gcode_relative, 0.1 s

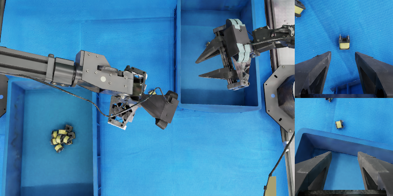R 53 -155 155, -14 75 -64, 98 19 1, 32. L -25 29 68, 0 -3 -100, -93 37 -1, 30. Camera -163 9 802, 21 -4 -98, 0 -100 4

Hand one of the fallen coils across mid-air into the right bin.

T1 G91 G1 X0.0 Y0.0 Z0.0 A0.0 B0.0 C0.0 S31.6
T2 G91 G1 X0.5 Y-0.2 Z-3.5 A0.0 B0.0 C0.0 S28.8
